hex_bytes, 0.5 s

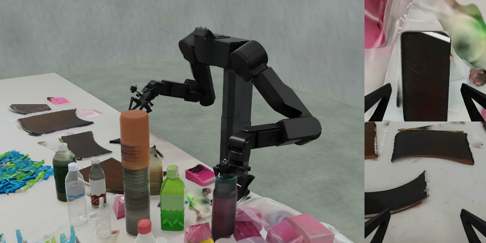R -244 661 1944, -61 70 -37, -52 0 85, 99. L 180 741 1314, -19 95 -23, -80 -1 60, 99. Base. Camera 800, 0 34 94, 100 0 0

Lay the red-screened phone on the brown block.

8008008008008008000257D47F283C8187D880B02E800800800
